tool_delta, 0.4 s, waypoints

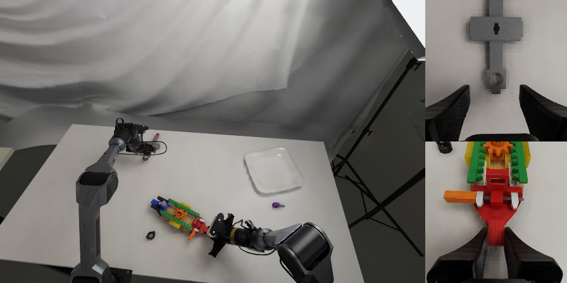R 12 890 282, -65 68 33, 45 0 89, 18. L -304 860 633, 5 97 25, 97 0 -23, 59. Camera 919, 2 77 64, 100 -3 0

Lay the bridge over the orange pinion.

R500500500500500500485 L500499520500500501501
